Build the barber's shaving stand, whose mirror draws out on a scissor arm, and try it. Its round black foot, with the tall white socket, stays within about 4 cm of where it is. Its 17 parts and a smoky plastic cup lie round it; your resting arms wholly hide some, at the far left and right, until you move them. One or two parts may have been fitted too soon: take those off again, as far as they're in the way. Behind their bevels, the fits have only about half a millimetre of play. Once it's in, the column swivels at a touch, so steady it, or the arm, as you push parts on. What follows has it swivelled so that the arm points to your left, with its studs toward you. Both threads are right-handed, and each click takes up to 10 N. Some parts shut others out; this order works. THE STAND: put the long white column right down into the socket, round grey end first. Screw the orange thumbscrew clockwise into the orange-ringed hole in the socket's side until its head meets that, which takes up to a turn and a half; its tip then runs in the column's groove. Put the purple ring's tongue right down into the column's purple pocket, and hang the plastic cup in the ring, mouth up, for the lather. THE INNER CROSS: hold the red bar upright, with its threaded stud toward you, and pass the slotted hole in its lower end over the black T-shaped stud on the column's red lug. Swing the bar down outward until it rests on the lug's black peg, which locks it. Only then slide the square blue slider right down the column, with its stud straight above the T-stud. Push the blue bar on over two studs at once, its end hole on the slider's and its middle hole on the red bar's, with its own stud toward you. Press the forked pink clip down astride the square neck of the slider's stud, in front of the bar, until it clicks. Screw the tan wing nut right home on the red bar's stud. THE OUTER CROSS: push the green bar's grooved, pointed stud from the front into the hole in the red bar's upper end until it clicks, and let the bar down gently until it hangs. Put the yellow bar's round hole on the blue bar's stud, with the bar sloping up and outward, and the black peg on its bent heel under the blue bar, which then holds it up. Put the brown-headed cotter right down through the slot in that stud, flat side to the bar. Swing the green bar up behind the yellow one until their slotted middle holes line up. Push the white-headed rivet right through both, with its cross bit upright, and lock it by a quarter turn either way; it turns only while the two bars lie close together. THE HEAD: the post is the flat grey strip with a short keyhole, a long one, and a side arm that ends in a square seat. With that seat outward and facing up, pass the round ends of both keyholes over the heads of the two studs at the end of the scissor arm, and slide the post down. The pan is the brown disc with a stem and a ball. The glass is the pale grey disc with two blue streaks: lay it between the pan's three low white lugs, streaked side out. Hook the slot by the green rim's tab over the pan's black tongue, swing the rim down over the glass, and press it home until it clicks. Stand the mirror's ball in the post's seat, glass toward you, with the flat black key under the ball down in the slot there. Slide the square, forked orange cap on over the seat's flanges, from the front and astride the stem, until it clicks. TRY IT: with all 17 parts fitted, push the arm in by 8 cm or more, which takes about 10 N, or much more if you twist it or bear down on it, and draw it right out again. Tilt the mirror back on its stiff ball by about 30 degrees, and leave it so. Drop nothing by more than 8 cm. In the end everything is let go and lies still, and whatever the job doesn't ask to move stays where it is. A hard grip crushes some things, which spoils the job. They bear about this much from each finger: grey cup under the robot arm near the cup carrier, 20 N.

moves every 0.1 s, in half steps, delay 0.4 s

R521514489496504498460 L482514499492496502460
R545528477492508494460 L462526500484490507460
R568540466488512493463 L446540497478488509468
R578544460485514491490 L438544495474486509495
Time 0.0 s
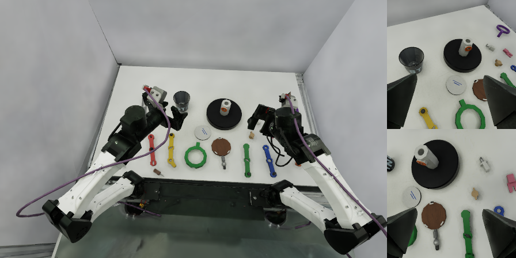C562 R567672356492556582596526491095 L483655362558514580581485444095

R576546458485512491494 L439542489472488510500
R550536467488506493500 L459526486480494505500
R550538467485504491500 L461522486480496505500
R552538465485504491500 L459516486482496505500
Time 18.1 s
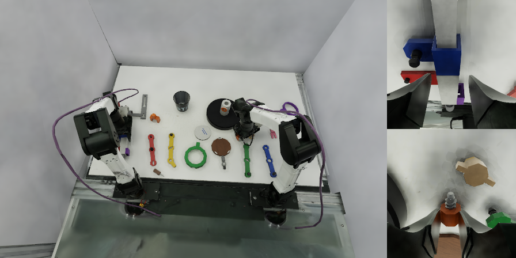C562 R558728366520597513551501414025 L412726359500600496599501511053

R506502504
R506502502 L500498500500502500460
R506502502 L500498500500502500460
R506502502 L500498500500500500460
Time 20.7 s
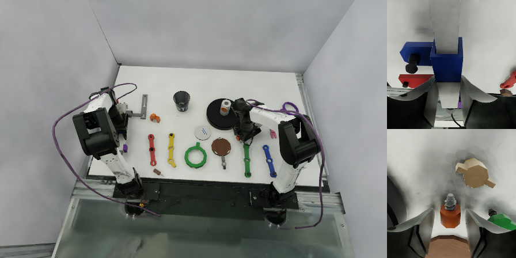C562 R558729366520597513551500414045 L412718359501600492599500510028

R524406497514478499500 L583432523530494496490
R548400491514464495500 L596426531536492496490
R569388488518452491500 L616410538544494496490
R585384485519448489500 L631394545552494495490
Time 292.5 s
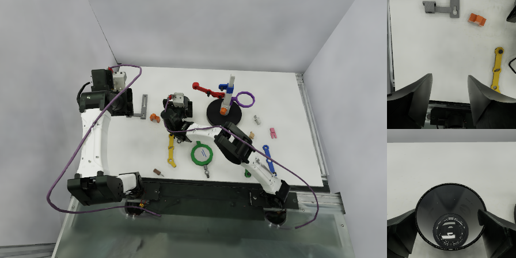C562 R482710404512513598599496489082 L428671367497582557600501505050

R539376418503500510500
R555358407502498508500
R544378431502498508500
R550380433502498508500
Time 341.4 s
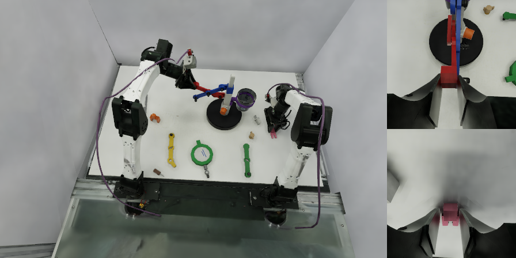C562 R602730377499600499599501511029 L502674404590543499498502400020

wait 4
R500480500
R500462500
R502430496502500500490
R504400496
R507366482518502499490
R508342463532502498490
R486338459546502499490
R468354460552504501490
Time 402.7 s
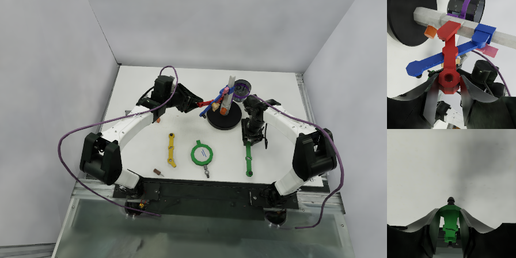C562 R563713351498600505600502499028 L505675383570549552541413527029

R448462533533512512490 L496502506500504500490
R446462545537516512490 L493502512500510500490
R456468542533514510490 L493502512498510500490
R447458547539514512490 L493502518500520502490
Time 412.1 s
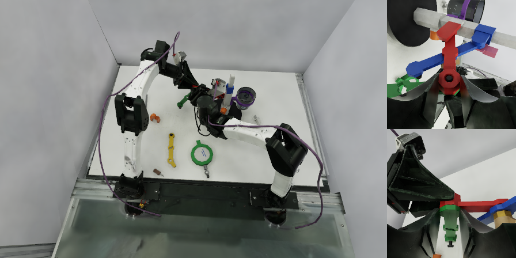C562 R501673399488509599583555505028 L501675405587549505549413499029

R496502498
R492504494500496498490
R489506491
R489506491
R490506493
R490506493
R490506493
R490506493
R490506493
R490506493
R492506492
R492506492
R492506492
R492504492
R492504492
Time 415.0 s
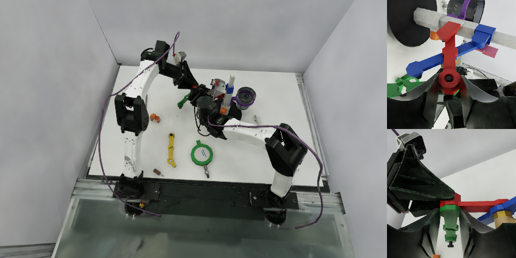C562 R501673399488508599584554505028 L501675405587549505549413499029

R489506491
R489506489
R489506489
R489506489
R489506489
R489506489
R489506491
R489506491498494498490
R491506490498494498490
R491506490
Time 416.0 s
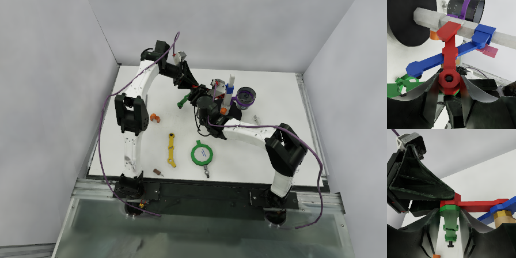C562 R501673399488508599584554505028 L501675405587548505549413500029

R492506492
R492506492498496496490
R492506492
R494504494498496492490
R496504496497496488490
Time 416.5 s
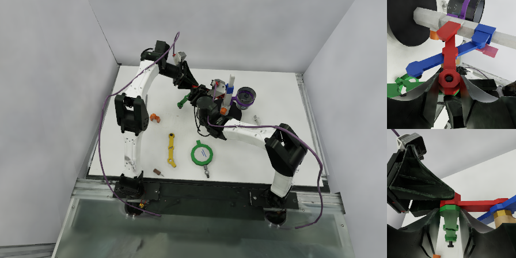C562 R501673398489508599584555505028 L501675405587548504549413500029

R498502500499498482490
R502498504499500476490
R511494511499504480490 L502500494496500500490
R517490519499506484490 L503498488494502500490
R517490519501508490490 L503498488494502500490
R521486523502510492490 L505496484494502498490
R526484527504512494490 L507496480492504498490
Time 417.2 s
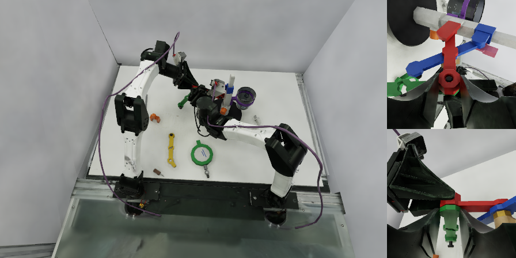C562 R501673398488508599585552506028 L501675405587548504548413500029

R530482530504514496490 L509496475490504499490
R532480532504514498490 L509494475490506499490
R532480532504514498490 L510494469488506497490
R532480532504514498490 L512492463484508497490
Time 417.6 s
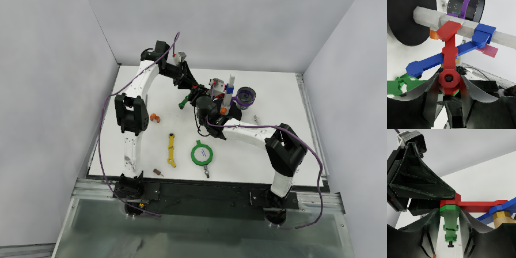C562 R501673398488509599587550506028 L501675405587548504548412501029

R532480532504514498490 L514492461484508495490
R532480532504514498490 L514490461484508495490
R528480529504512498490 L514492461484508495490
R528480529504512498490 L514492461484508495490
R528480529504514500490 L514492461484508495490
R528480529504512500490 L514492461484508495490
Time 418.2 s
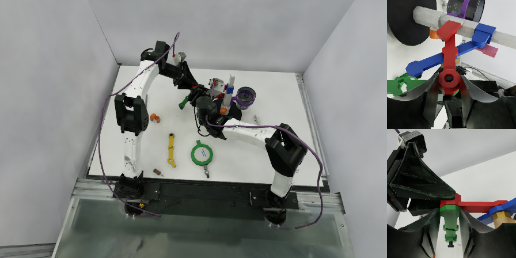C562 R501673398488509599587549506028 L501675405587548504548412501029

R528480529506512500490 L514492461484508495490
R528480529506512500490 L514490461484508495490
R528480529506514500490 L514490461484508497490
R523484525504510498490 L510494471488506497490
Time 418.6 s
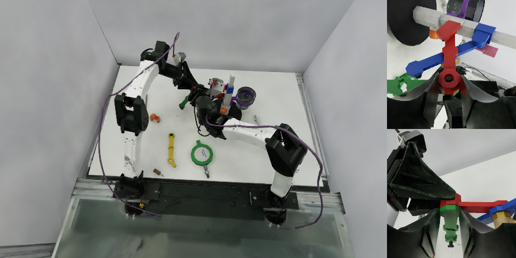C562 R501673398488509599587548506028 L501675405588548504548412501029

R519486519504508496490 L507496480492504498490
R515488519504508496490 L507496480492504498490
R513490515502506494490 L505498486494504498490
R511492513502506494490 L504500492496502500490
R509492512502504494490 L502502498500500500490
R509494510502504494490 L500502498
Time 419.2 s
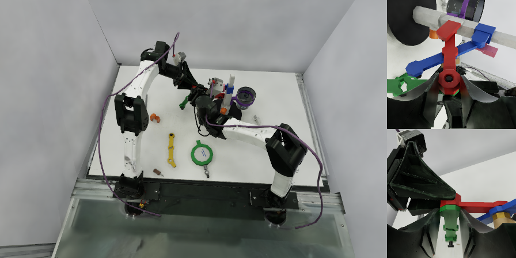C562 R501673398488510599588547506028 L501675405588548504548412501029

R504496506500502494490
R502498504500502492490
R502500504500502492490
R504500504500502492490
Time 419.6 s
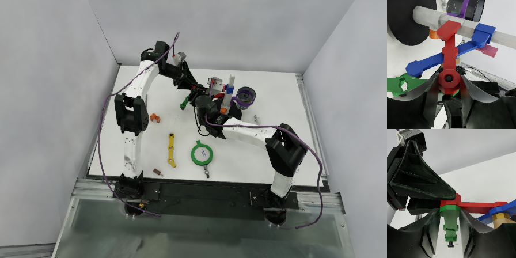C562 R501673398488510599589545506028 L501675405588548504548412501029

R504500504500502494490
R504500506
R504500506
R504500506
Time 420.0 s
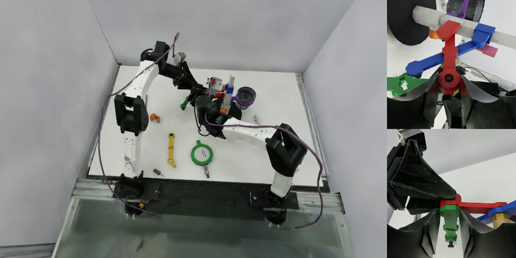C562 R501673398488510599590544506028 L501675405588548504548412502029

R504500504
R502500504
R504500504
R504500504
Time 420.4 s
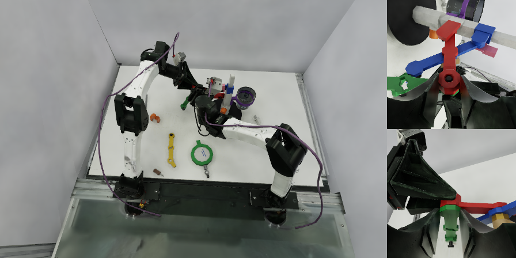C562 R501673398488510599590543506028 L501675405588548504548412502029

R502500504
R502500504
R502500504
hold
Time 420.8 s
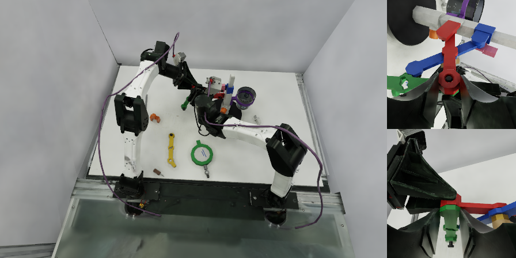C562 R501673398488511599591541506028 L501675405588548504548412502029

hold
R500500502500500502519 L500502498500500502524
R498500500500500502519 L500502498500500502523
R498500500500500502518 L500502498500500502522
R500492500 L502494508506500500500
R502482498 L505490510510500499500
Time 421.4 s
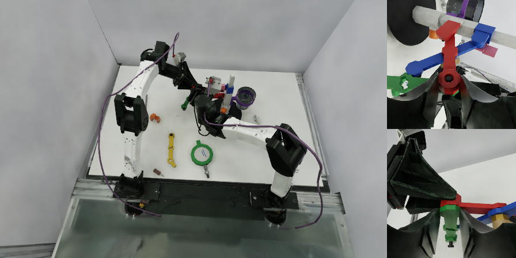C562 R501673398488511599591541506029 L501675405588548504548412502029

R502482498 L503490510508500500500
R502482498 L505490510508500500500
R502482494 L487482511508500500500
R503482488 L471474512508498500500
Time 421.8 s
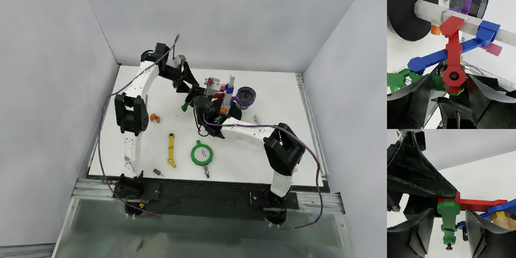C562 R500676398488512599592540506046 L501677403587549502549413505051

R503482478502500502500 L446472499506498506500
R506482470 L427480482501498512500
R511480449 L425502456495498524500
R518482429 L438516431496498536500
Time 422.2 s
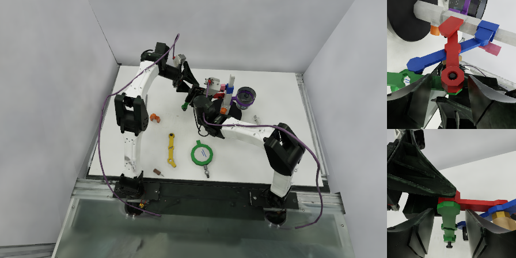C562 R500676398488512599592540506046 L501676403587549502549413504051

R526490428500502500500 L458516422496500538500
R540492436495500510500 L465514410500502540500
R557492445487500519500 L467516414504504540500
R561498451483498523500 L469528418502502540500
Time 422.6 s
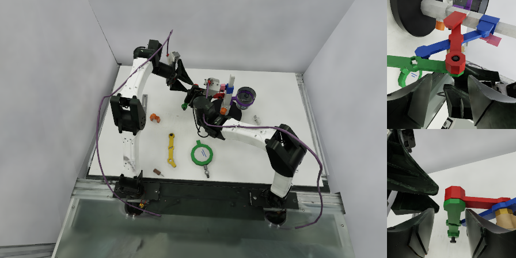C562 R499673395487511598591540508046 L493674402585553503553415503051

R562510464481494527500 L468540422500502542494
R561528479480492529500 L466546424500500542494
R560552491475490525500 L466548428502500542495
R554570505475490525500 L464550430504500542500
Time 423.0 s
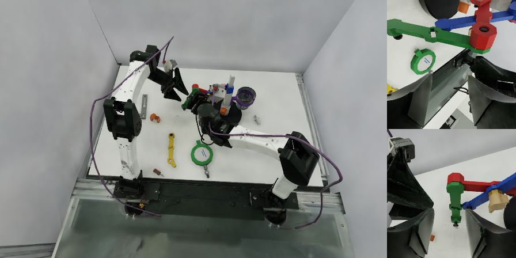C562 R501670386484511598589544509046 L488677392575566502566425504051

R549576513475486527500 L464550436506500542500
R547580521478486529500 L464554436504498542500
R531556512485488523500 L464558438502496542500
R510524501493490518500 L464562438502496542500
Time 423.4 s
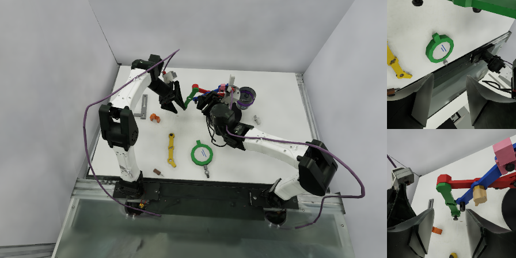C562 R511669383480516597580559507046 L484685377560580498580440504046

R492502492501490512500 L465564440502494542500
R494500492502494508500 L472548460504492532500
R498502492502496506500 L472548462506492530500
R500506492 L470552462506492532500
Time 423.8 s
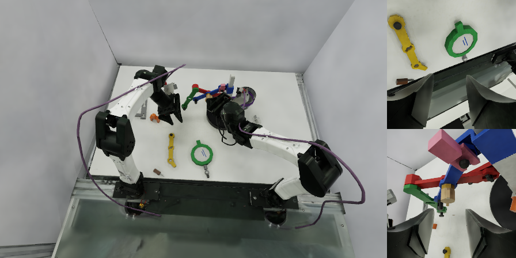C562 R520680387475525594574568502046 L480693366544590496590456501046

R504506494 L469562450504492534500
R504502496 L474550457502492530500
R502494498 L476544469503492526500
R502492498 L479538477505490522500
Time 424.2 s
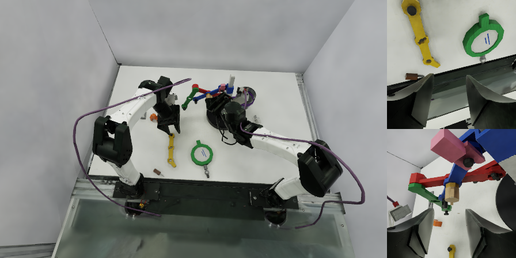C562 R518679386471524593571570504046 L477701358530595496596470500046

R502496500 L479538477505490522500
L481532477505492520500
R500504500 L483526483505492516500
R500506500 L485522487505492514500
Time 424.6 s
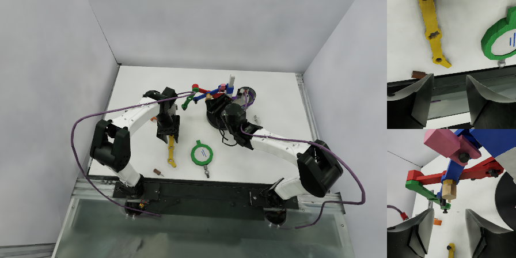C562 R518680386471523593570571504046 L474709350517598494598483499046

R500506500 L485518487503492512500
R500506500 L485518487503492512500
R500506500 L485518485503492512500
R500506500 L485518483503492512500
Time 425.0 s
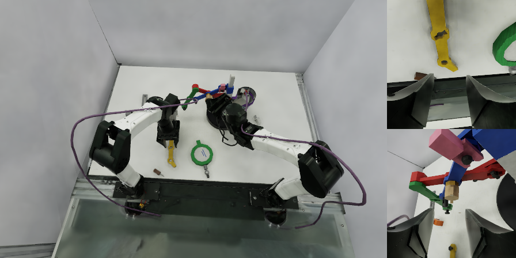C562 R518679386470522593570572505046 L473713347511599495599489498046

R500506500 L487512487503492510500
R500504500 L487508491502492508500
R500506500 L490504495502492508500
R500504500 L490504495502492506500
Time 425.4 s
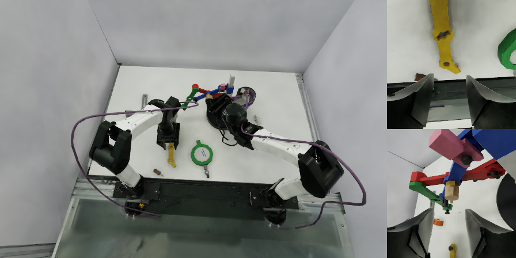C562 R518679386470522593570572505046 L472716345507600495600492499046

R500504500 L490504495502492506500
R500504500 L490502495502494506500
R500504500 L490502495500494506500
R500504500 L494500496
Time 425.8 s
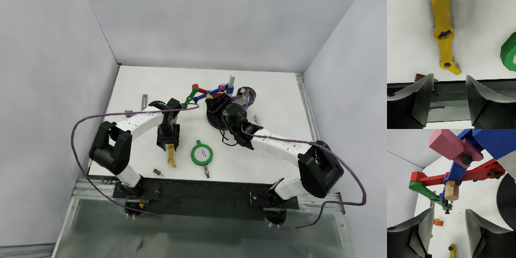C562 R518679386470522593570572505046 L472717344506600495600494499046

R500504500 L496502496
R500504500 L496502496
R500504500 L498500496
L498500496
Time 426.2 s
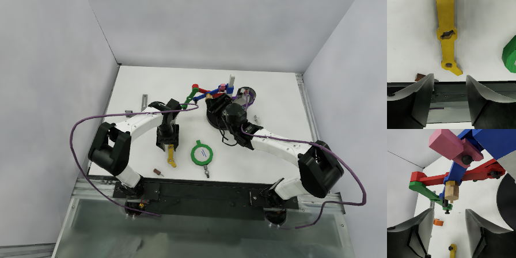C562 R518679386470522593570572505046 L471717344505600497600495501046

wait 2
L502520498
L502536498
L502546498
L506546504
L509542510
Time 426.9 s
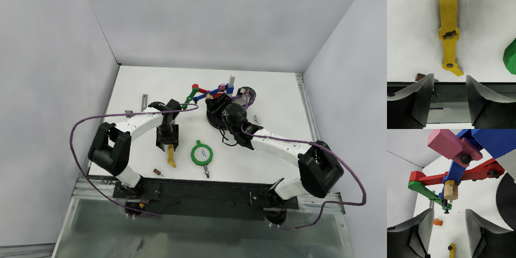C562 R518680386470523593570571505046 L470717344504600497600497503046

L509538510
L509530510
L509528510
L508528508
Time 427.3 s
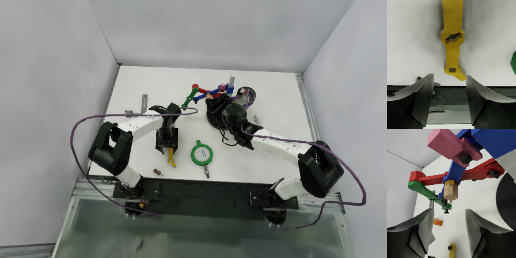C562 R519680386470523593570571505046 L470722342503600496600497502046

L506530506
L506530504
L504524504
L504518504
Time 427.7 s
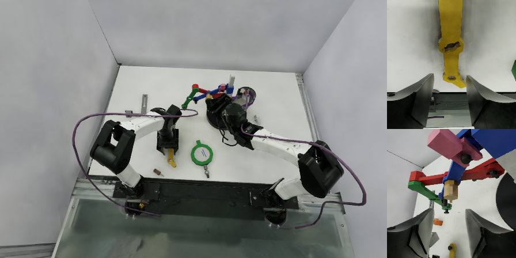C562 R519680386470523593570571505046 L470725343503600497600497502046

L504514504
L504512504
L504512504
L502510502
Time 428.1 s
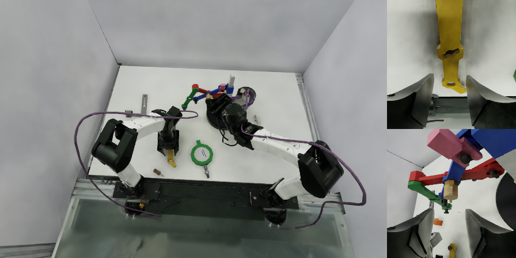C562 R518680386470523593570571505046 L470728343503600497600497502046

L502506502
hold
hold
L500500500500500500460
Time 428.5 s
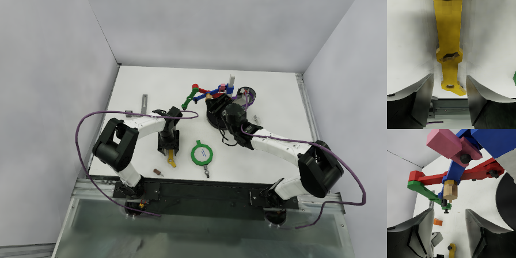C562 R518680386471523593570571505046 L471729343503600496600497502046

L500500498500500500460
L500500498500500500467
L500500498500500500482
L500500498500500500482
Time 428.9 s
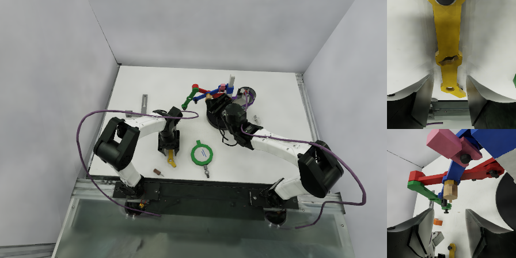C562 R518680386471523593570571505046 L471729343503600496600497502040

L500500498500500500482
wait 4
R495502514
R491506527
R488506535498500500500
R488488539
R494466534506502508500
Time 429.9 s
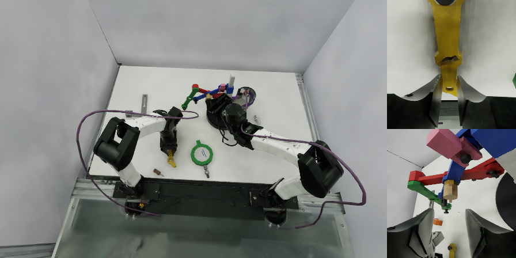C562 R518680386471523593570571505046 L471729343503600497600497502020

R496462530508502508500
R497470526506502506500
R496474530506502506500
R494472532506502506500
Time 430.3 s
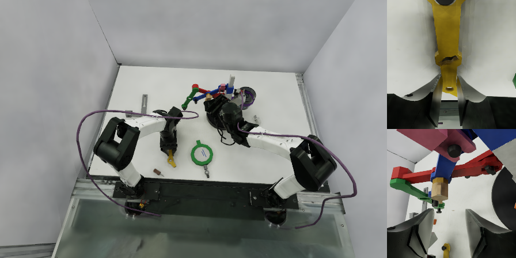C562 R517686388470528591572569502046 L471729343503600497600497502020

R494470532508502508500
R496468528508502508500
R497466524508502508500
R499462520508502508500
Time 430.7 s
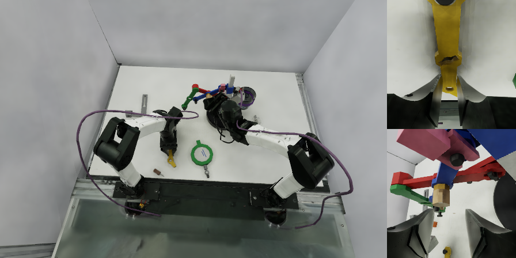C562 R516686390471528591572570502046 L471729343503600497600497502020

R499458520510502507500
R501460518510502507500
R501462518508502508500
R501466516508502506500
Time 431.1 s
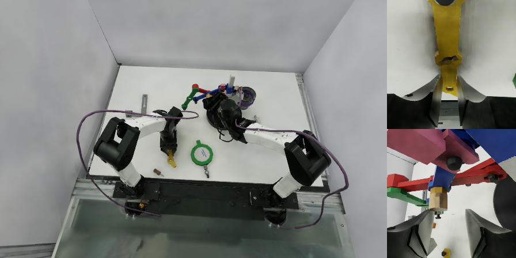C562 R516687392470529591572569502046 L471729343503600497600497502020

R499474510506502506500
R498490502
hold
hold
